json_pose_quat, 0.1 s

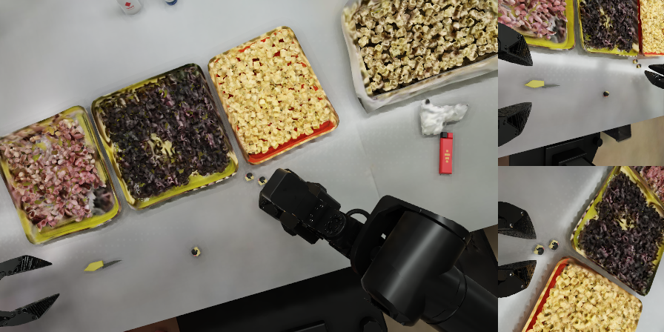R 314 -82 42, 45 35 -82, 61 -79 0, 29. L 260 337 99, 0 -65 -76, -100 0 -1, 50. Camera 284 -79 847, 10 3 -99, -28 -96 -6
{"right": {"position": [0.314, -0.082, 0.042], "rotation": [0.098, -0.903, -0.309, -0.283], "gripper": 0.029}, "left": {"position": [0.260, 0.337, 0.099], "rotation": [0.242, 0.663, -0.665, 0.246], "gripper": 0.050}}

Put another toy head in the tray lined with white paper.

{"right": {"position": [0.319, -0.078, 0.032], "rotation": [0.099, -0.903, -0.309, -0.283], "gripper": 0.030}}
